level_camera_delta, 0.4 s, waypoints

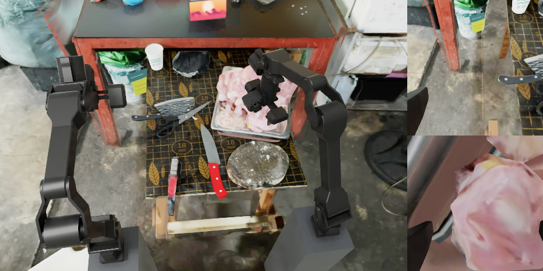R 207 864 736, 0 100 0, -42 0 91, 80. L -303 659 628, -9 66 74, 99 1 12, 86. Camera 941, 0 80 60, 100 0 0

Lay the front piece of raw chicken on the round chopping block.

R498498513500494500506 L500500500
